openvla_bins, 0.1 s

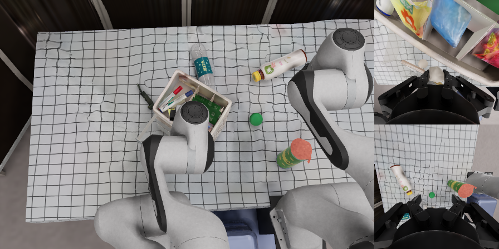R 360 -80 1128, 1 33 94, 9 94 -33, 85. L -27 87 1211, -14 36 92, 99 7 12, 37. Camera 1352, 0 -29 -96

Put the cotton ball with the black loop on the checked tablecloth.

128 128 128 128 128 128 255 127 127 120 128 128 128 27
